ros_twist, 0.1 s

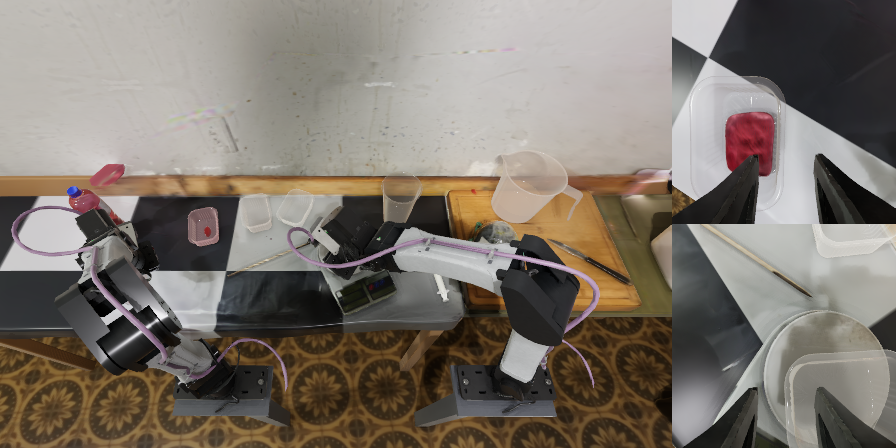R 268 60 120, 38 38 -84, 83 -55 13, 33. L 254 540 87, 29 29 -91, 51 -85 -11, 33. Camera -120 44 883, 53 2 -85, 0 -100 -2

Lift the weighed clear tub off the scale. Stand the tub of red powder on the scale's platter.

right_twist: {linear: {x: 0.013, y: -0.014, z: -0.035}, angular: {x: 0.09, y: -0.04, z: 0.23}}
right_gripper: {position: 0.032}
left_twist: {linear: {x: 0.021, y: 0.043, z: -0.029}, angular: {x: 0.07, y: -0.13, z: -0.23}}
left_gripper: {position: 0.032}
